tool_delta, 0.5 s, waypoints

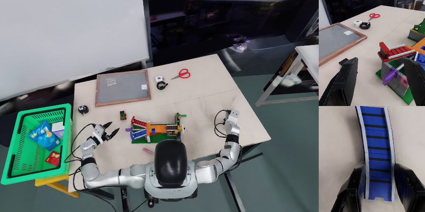R 416 1069 510, 33 77 55, 87 -3 -49, 35. L -267 920 420, 65 18 74, 75 -1 -66, 53. Camera 1095, -2 86 51, 100 2 0

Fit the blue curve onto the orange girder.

R547353389551513462465 L500500500
